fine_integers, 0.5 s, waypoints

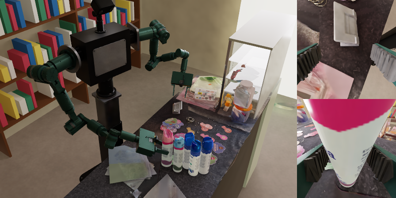R 604 -63 137, 64 66 -38, 72 -70 -1, 53. L 238 454 75, 30 -50 -81, -78 -62 9, 79. Base. Camera 1412 -945 1281, -60 56 -56, 68 73 0
60373,-6256,13715,-21241,-8886,-14120,5327,23816,45430,7538,24557,-11385,7171,7921,0,0,0

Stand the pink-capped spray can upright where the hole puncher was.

59159,-6159,14406,-21215,-8736,-14117,4705,23829,45443,7526,24540,-11435,7094,7996,-35,13,-5
